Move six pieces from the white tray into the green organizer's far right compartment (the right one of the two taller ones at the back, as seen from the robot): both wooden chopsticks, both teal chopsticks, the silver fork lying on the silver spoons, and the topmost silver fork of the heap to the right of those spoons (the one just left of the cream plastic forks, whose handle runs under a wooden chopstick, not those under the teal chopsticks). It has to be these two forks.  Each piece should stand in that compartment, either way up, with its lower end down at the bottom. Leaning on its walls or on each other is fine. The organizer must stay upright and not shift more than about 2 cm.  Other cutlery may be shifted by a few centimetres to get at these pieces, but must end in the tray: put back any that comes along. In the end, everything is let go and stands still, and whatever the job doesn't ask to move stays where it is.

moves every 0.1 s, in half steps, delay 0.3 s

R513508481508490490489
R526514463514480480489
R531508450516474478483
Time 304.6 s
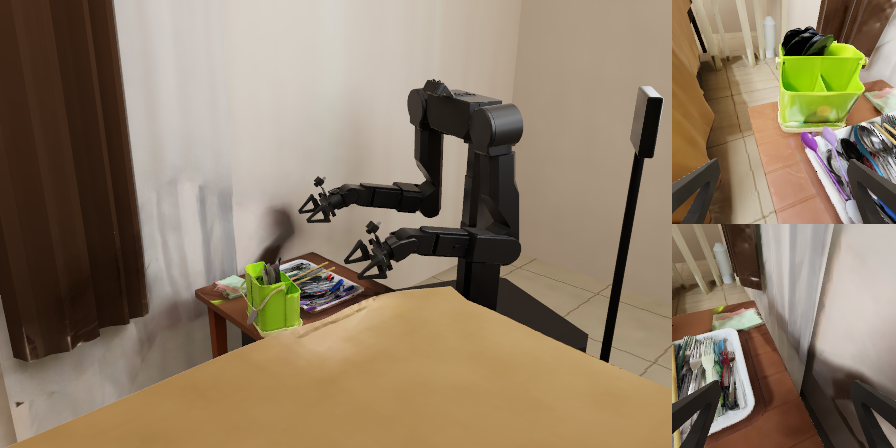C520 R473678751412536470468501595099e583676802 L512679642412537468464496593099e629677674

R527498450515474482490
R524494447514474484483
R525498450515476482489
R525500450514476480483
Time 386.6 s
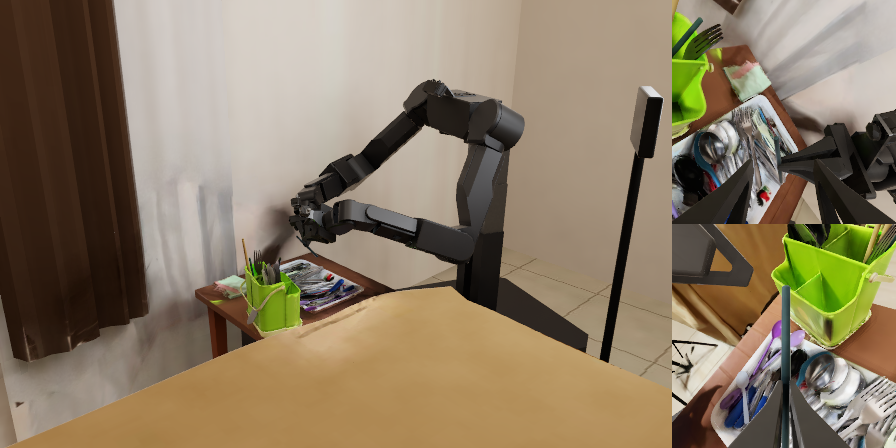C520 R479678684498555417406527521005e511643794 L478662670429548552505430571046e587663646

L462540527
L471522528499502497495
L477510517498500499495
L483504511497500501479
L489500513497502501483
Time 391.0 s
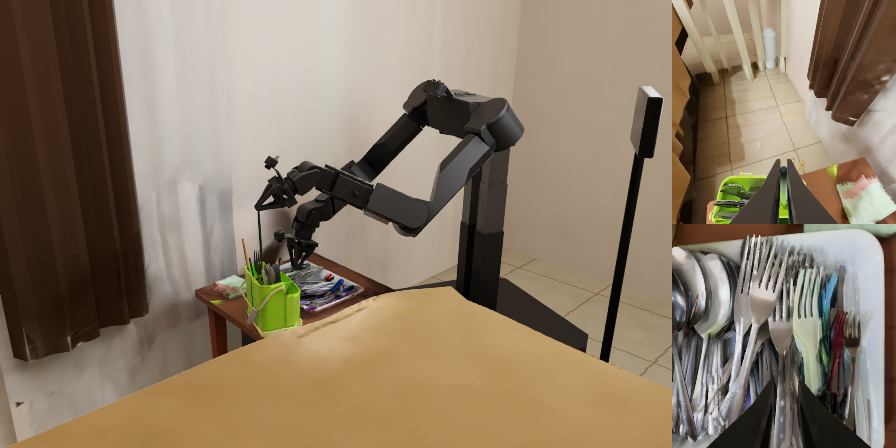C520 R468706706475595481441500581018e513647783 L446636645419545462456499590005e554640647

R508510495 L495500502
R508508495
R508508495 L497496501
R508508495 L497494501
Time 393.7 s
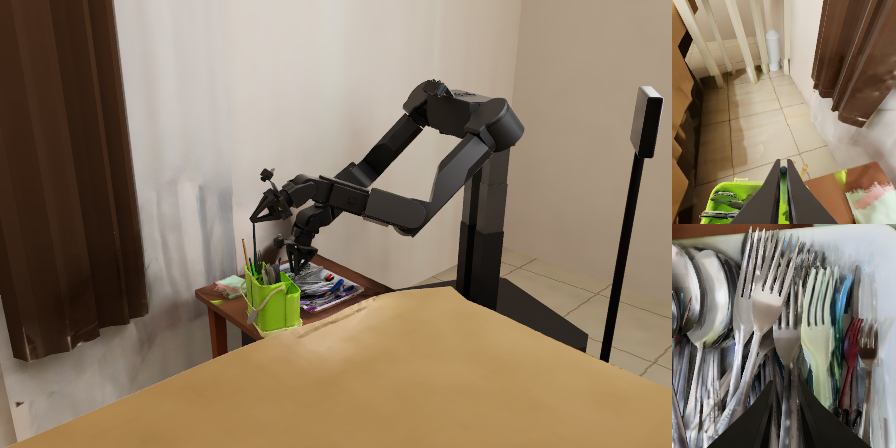C520 R468711704475595481440500580018e514647780 L443646645420543459455502589005e554642651

R501508498 L501576496503498491495
R502508501 L505580498503498491495
R502508501 L501580496503498492495
R502508501 L503576497503498491495
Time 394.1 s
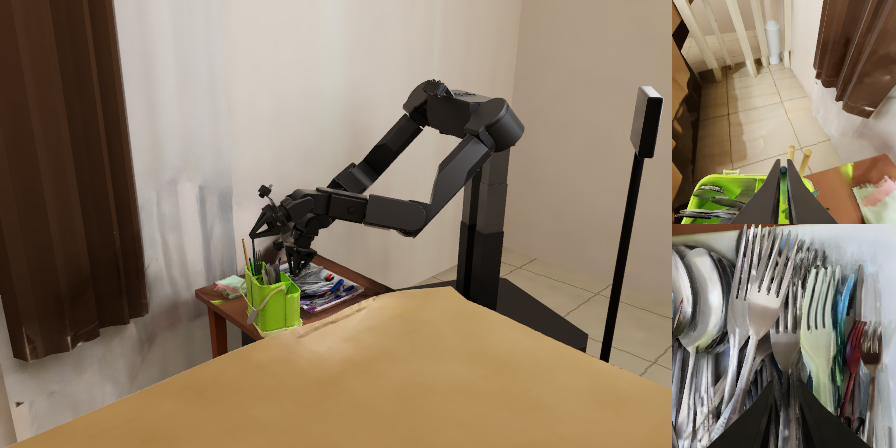C520 R467713704474595482440499580018e514647779 L442658646421546459455503589005e554644653

R504506500 L508566496503498491495
R504504500 L507554494
R504504501 L504536495
R504504501 L505524498
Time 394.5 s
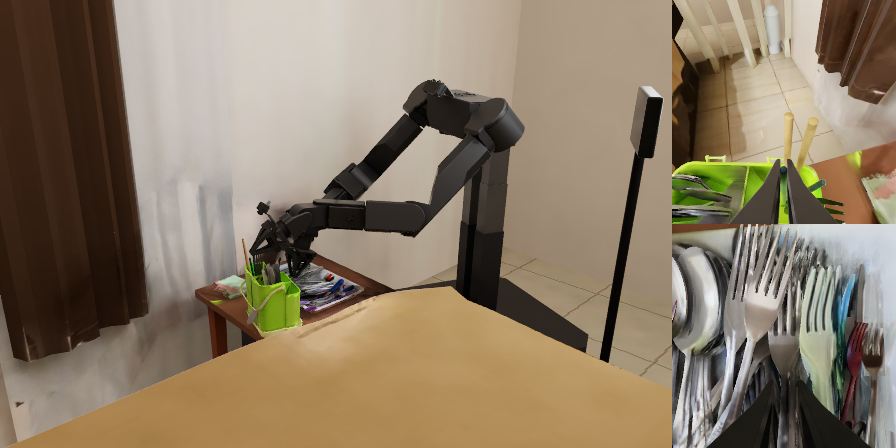C520 R467713704474595482440499580018e514647778 L442670646423549459455505589005e554646656

R504504501499500497482 L504512500503498499514
R504504501499500497482 L504508500503498499510
R505506504501500496493 L504510500503500499508
R505506504501500496494 L503508499
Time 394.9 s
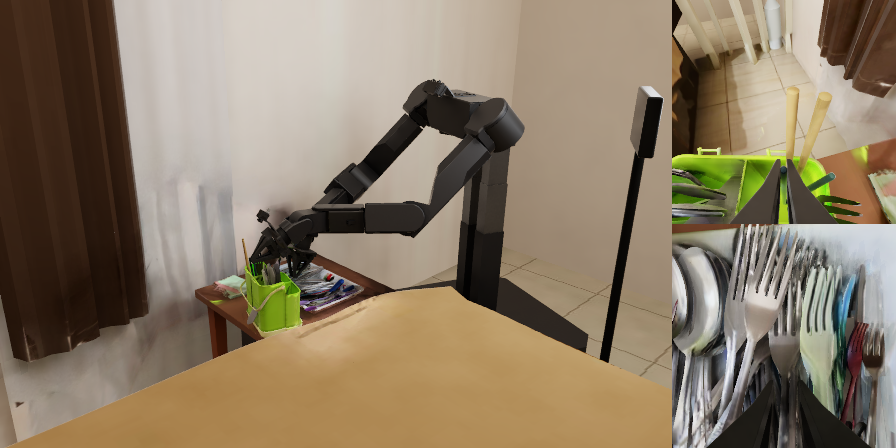C520 R467713704474595481440499580013e514647778 L442674645424550459455505589005e554646657

R505504504501500498494 L505508498
R505504504501500498494 L504508495
R509500505 L525490507504500500500
R512496509 L547472517507500498500
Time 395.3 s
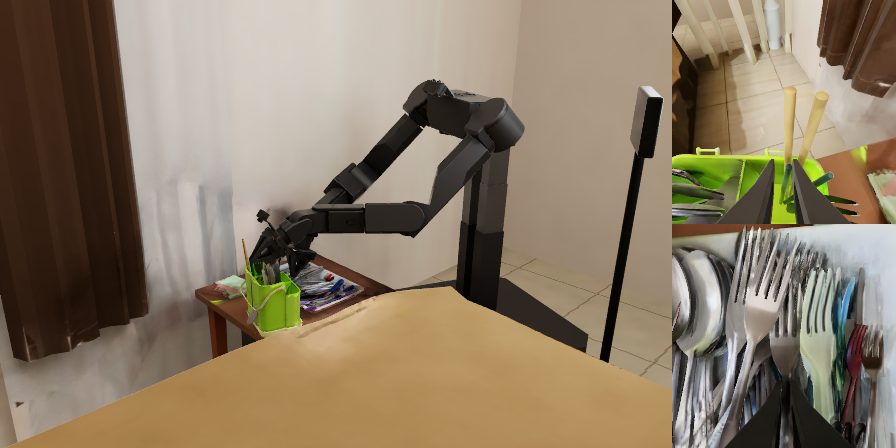C520 R466713703474595481440499580007e514647778 L442674646423549459455505589014e554646657

R516494510 L556450521505504504500
R512496509 L535454504500504506500
R516494519 L539456504510510508500
R524490528 L555464512523516502500
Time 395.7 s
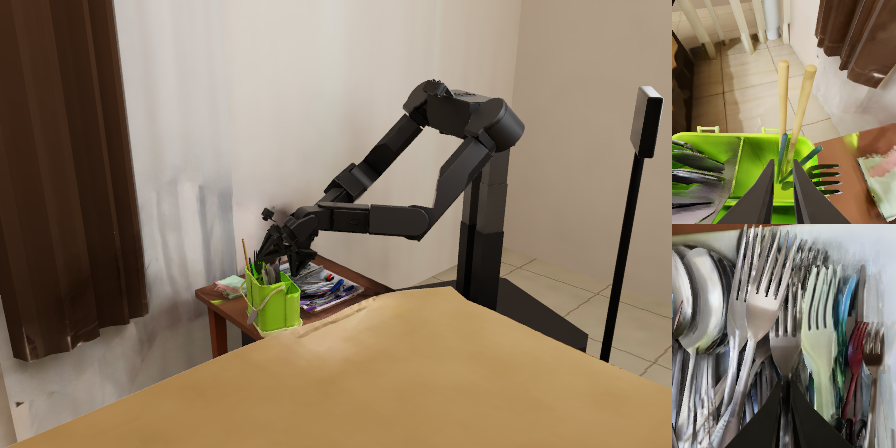C520 R468713703475595482440500580006e514648779 L448673650425554462456502590014e558650656

R521494523 L548472498518510502500
R524490522 L543470488518510504500
R530480524 L545474504527518501500
R522454515493494502494 L557466495528518504500
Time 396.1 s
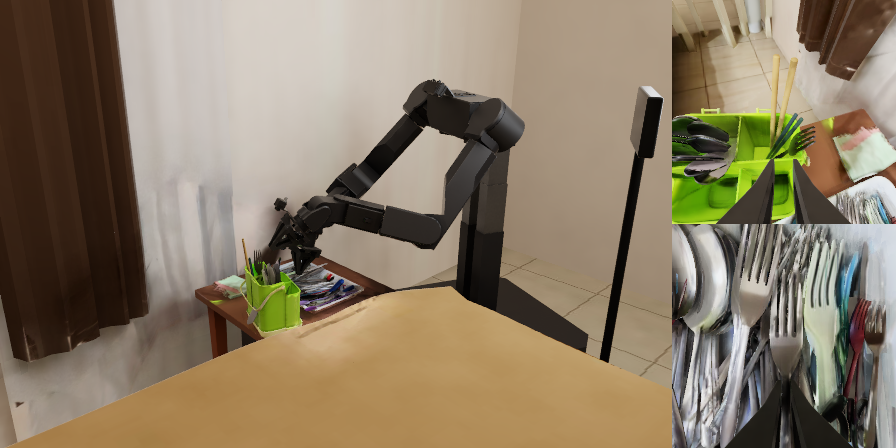C520 R471712706475595482440500580006e515649783 L456667654422557473463493593014e566654651

R512434502489492502494 L560474488530518500500
R501442492490494503494 L539480487516510502500
R496446477481488506494 L536476490516508504500
R490446469471482509494 L545480506525516501500
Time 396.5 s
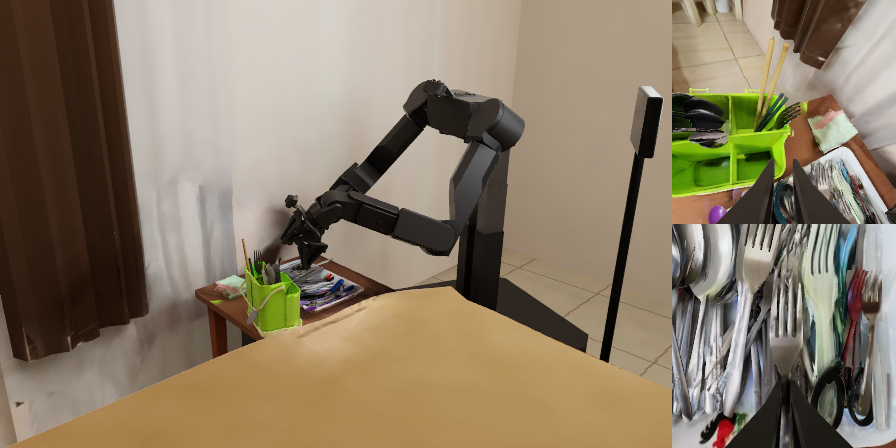C520 R476708709476595481439501579006e516650788 L465663657421561497476473593014e575657646

R488440468467482509494e507502528 L550484503530518500507
R491448471468482507494e508502524 L545488499528518500507
R500458470468482505494 L533496514528518500516
R501462475471482504494 L525506524530518498513
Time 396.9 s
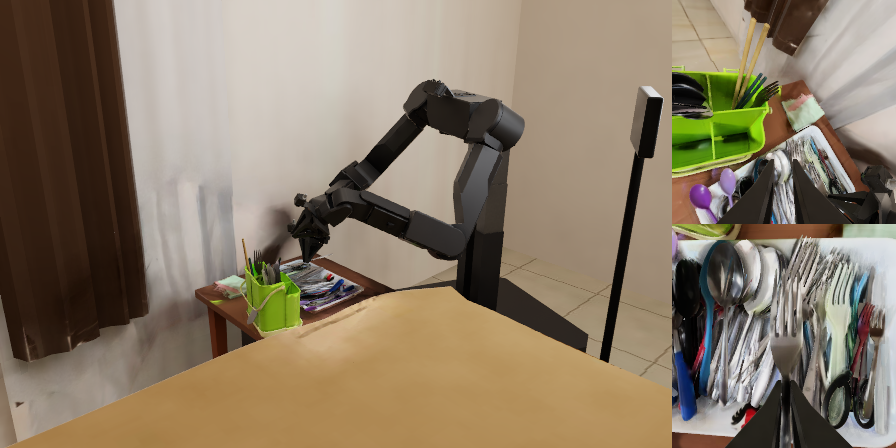C520 R477699703475590465430508571006e516649792 L472660660421559517487457589015e581659644

R496460475471482504494 L515518533531518497523
R494458475470482506494 L508526537531518497517
R490458475470484506494 L502526524520510497509
R484462479473486505494 L501522503506500496500
